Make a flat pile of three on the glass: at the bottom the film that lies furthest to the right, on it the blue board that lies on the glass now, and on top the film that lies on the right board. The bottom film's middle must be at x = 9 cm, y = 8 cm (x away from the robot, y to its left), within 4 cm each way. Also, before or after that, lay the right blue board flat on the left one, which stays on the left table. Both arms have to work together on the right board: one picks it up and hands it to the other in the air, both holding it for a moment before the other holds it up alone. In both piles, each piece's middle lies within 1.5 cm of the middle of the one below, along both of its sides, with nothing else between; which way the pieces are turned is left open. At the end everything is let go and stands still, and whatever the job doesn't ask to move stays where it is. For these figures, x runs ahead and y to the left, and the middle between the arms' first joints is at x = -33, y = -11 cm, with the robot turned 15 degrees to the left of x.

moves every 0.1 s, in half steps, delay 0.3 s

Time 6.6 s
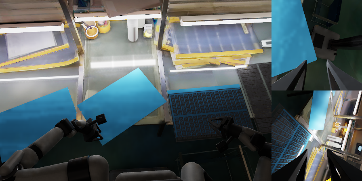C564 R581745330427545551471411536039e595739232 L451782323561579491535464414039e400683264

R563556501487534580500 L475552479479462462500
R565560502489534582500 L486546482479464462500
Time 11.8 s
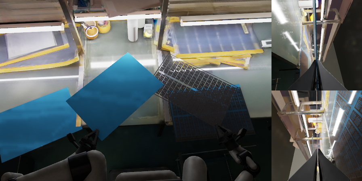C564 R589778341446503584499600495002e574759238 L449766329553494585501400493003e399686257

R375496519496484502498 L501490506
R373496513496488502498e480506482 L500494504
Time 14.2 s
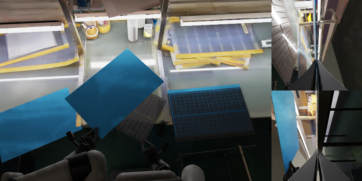C564 R503801326450501586501600499002e564754217 L449763330553491584500401489003e399686257

R500500500500500500538 L504514500
R500500500500500500538 L508528499498502500497
R516508498503504506528e532496518 L506564497496506498497
R532516494507508509508e541496521 L499592492494510497497
R570532494512512513500 L491608489491514495497
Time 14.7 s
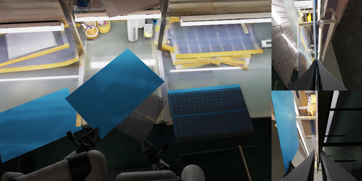C564 R503801326450501586501600499032e565754218 L450765331553490584500401488003e398689258

R598538499516518520500 L488608485491518495497
R622524490510532515500e528484495 L489602493494516497497
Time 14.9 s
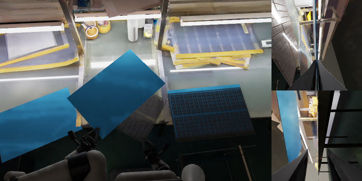C564 R506802326452497588497600502039e568754219 L449773332556490582501401488003e398695259

R622500476501540510500e549466486 L492600499494512497497
R609468471492548501500 L506578499493508495497
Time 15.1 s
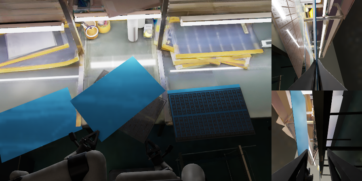C564 R517806326459489590491599509039e570754220 L447784330562492578499400491003e399703260

R601464470483554494500 L514558498493504495497
R582462494483554492500e546472515 L514528496496502496497
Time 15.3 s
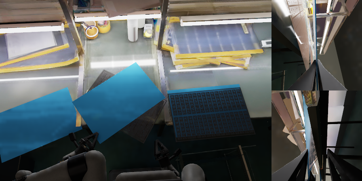C564 R530807325474487595490599511039e575751220 L445793331566493575499400492003e400711261

R577472517482556488500 L505512495
R557484524488544497500 L501506494
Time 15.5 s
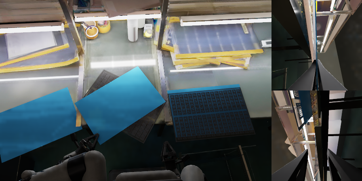C564 R541804321493493600494600506039e582747221 L446799331567494574498400493003e401717262

R545484523498532502500 L499506494
R526494513500516502500e502508518 L501506494
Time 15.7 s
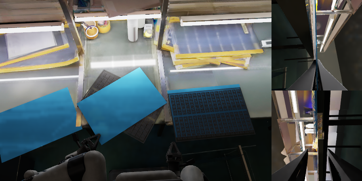C564 R549802322513500599501600500039e583746221 L447799332567493574497400493003e402719262

R511496509500506502500e512502519 L501506494e499506490
R501494508 L499506494e499506490
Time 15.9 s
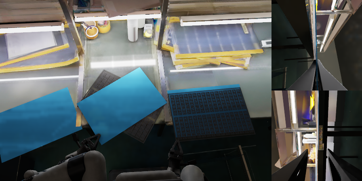C564 R553800324523500597501600499039e581747221 L447799332567493574497400493003e402719262

R500496502 L503504492
L503504492
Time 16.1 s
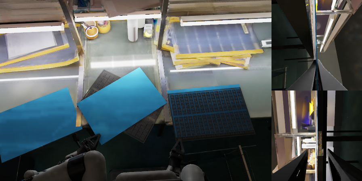C564 R554800324526501596500600499039e581748222 L447800332567493574497400493003e402719262

hold
hold
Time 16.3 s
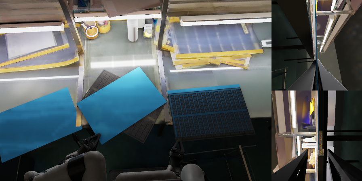C564 R555800324526501596500600499039e581748223 L447800331567493574497400494003e402719261

hold
hold
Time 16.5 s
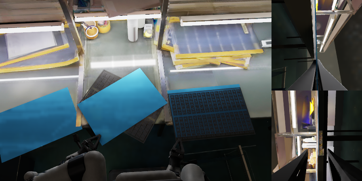C564 R554800324526501596500600499039e581748223 L447800331567493574497400494003e402719261

hold
hold
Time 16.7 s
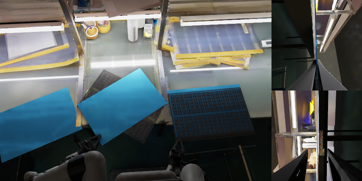C564 R554800325526501596500600499039e581748223 L447800331567494574497400494003e402719261

R502508500500500500460 L500508500500500500525
R500514500500500500460 L500514500502500500525
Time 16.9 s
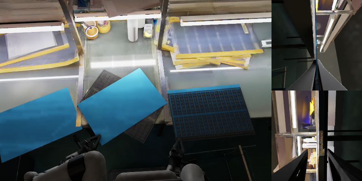C564 R554800325526501596500600499039e581748223 L447800331567494574497400494003e402719261

R500512500500500500476 L489514489500496496519
R500508500e510500517 L479514476497492494500
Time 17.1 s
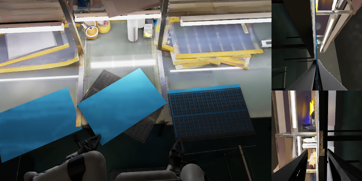C564 R555800325527501596500600499024e581748223 L447800331567493574497400494009e402720261

R490490503498496500500e525492523 L467524460492482487500
R481470506498492498500 L456530453489470479500
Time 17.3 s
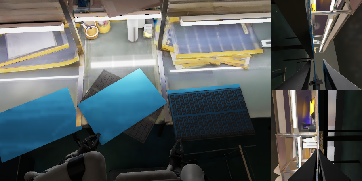C564 R555800325526500596500600500002e581748223 L447799332567490574495401491027e402720261

R451438508502476498500 L471546457483466478500
R427416513504462496498 L492554469479464478500
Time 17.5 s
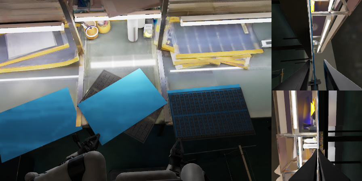C564 R554800325526500597500600500002e583748225 L445799330562486577490401490027e402722260

R404446505503446494498e569456576 L515560488471466479500
R393480496505438491498e558464586 L534566496465470478500e527574386
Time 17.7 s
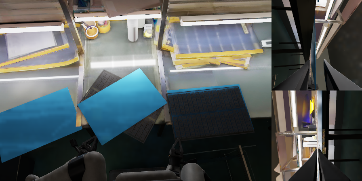C564 R548792326516500599500600500002e589744228 L440803327549485586481402494027e403724257

R391498495503432492498 L525552503461484480500
R387496499500432496498 L511552487453496479500e592602310
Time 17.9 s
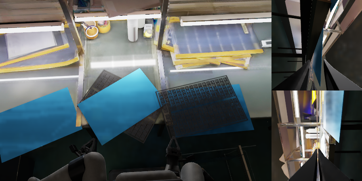C564 R537788325497499600501600501002e595740236 L442807327538489592474403499027e404729252

R384502493498430498498 L500546464452508482500e596584340
R386508489498432500498 L481526460458516487500e600574377
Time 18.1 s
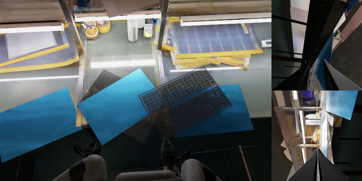C564 R528787325479498598502600502002e598738241 L443807332534490594471404500027e407734245

R393524484498436496498 L478518464473512493500e576548429
R395536484497440494498 L495520476489500495500
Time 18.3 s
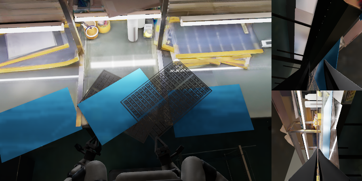C564 R516787324455498589500600502002e600737246 L444810333536500593466407514027e413741233

R422536491497458492498 L512522482494500497500
R449530498499476492498 L504520485494500499500e531520488
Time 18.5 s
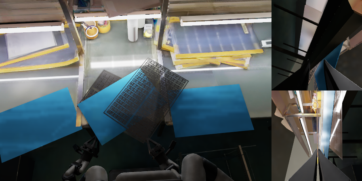C564 R505789322435500576500600500002e599737251 L439809331540508591466409523027e420746225

R474518499499490494498 L503518488494500499500e531518488
R490512497 L499518490494496499500
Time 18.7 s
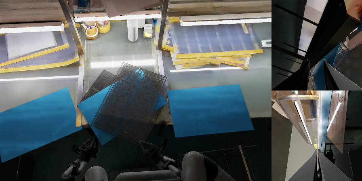C564 R496793320423503564502600499002e597740254 L440810330541507591465409523027e423748224

R496504496 L499514492
R498504498 L500508496
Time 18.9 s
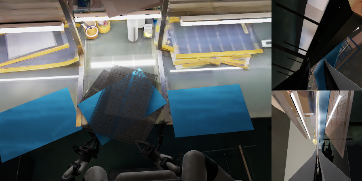C564 R494795321421504561504600499002e596742255 L441810330541508591464410524027e425749223

R498504498 L502506498
R498504498
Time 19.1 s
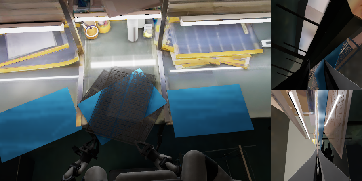C564 R494795321421504561504600498002e596742255 L440811329540509591464410525027e426750223

R498504498
R498504498
